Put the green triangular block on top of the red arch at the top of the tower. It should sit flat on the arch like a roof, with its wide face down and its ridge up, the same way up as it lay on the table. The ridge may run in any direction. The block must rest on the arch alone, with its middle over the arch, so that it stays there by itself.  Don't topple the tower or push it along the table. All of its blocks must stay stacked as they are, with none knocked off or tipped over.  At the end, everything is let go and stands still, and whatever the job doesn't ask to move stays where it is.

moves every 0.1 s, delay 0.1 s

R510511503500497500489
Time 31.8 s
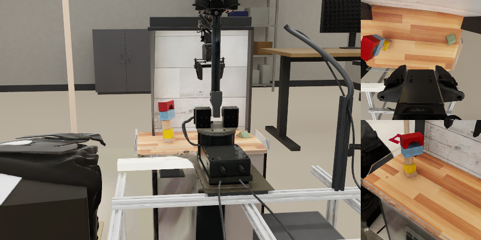C514 R525540559503600495402502480056

R519521508501494500489
R519520507501494501494
R522523506499495500500
R524527508499494500500
R523527507499495501500
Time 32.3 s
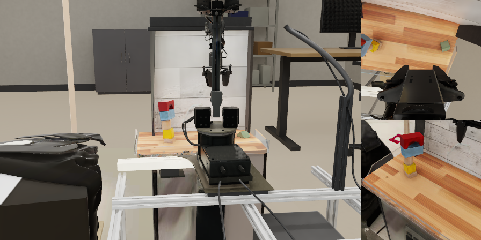C514 R534551563503600499405502468046

R523528506499495501500
R523529507500494501500
R521529507500494501500
R520530506499495501500
R519532506499494501500
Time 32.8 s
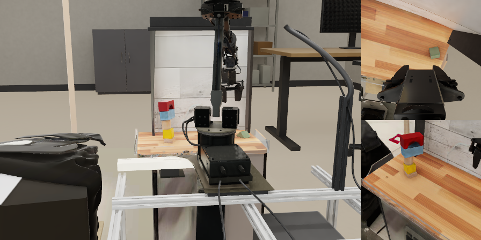C514 R544562566503600500409503459046

R518531506499494501500
R515529505500495502500
R512525504500495502500
R510521503500496501500
R507518504500496501500
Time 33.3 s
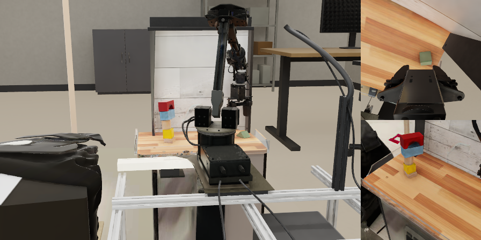C514 R551575568501600501413502451046

R504511503
R502510503500498500500
R501510503501497500500
R501511502500496501500
R501510503500496501500
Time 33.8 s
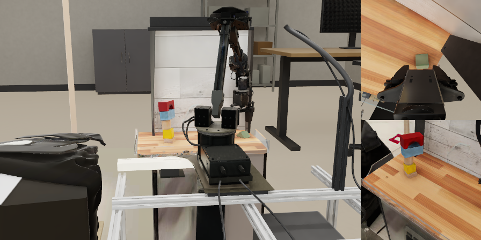C514 R553579568501600501415501447046

R501509503500497501500
R501509503500497500500
R501509503500497500500
R500506502
R499503502
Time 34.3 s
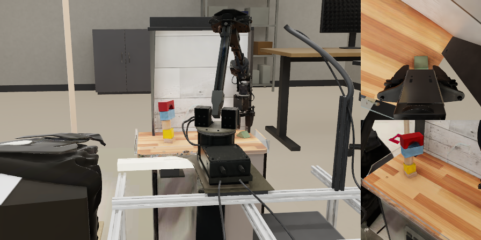C514 R553583569500600501417501444046

R500502503
R500502502
R500501503
R500502502
R499502501
hold
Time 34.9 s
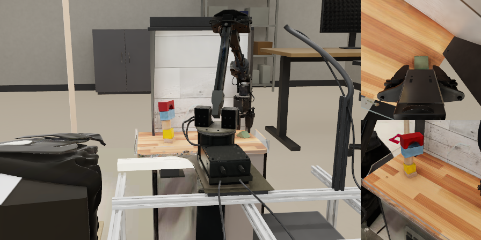C514 R553583568500600500418500443046

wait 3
R501505501
R502508501
R502510500
R502508500
R502505500
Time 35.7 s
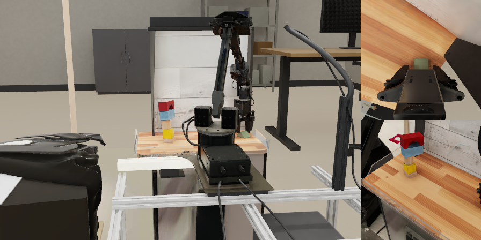C514 R554587569500600500418500443046

R501505500
R501506500
R501507500
R500506500
R500503500500500500473
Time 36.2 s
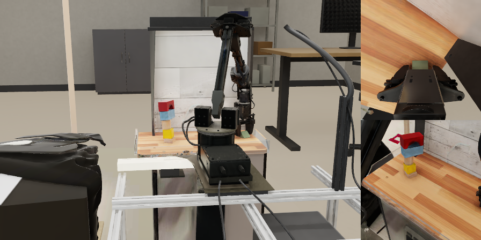C514 R554590569500600500418500443046

R501500500500500500473
R501500500500500500486
R500500500500500500491
R500500500500500500491
R500500500500500500491
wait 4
R496481499
R491461498
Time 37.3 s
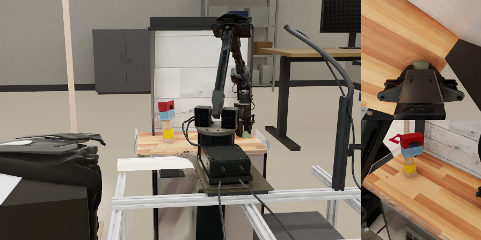C514 R554589568500600500418500443029

R480452496
R472450497
R463456495
R457460493
R453464491
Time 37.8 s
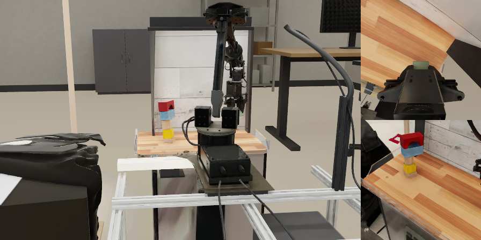C514 R543567567500600501418500443029

R451466491
R454473491
R459479491
R463483491
R464485491
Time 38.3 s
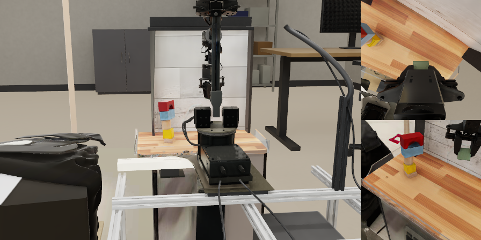C514 R523555563499600502418501443029

R462486490
R462486491
R461488491
R461490490
R461491490
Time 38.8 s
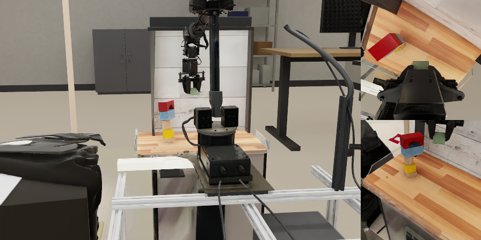C514 R506551559499600500418500443029

R465495490
R469498492
R475500492
R479500493
R487500495
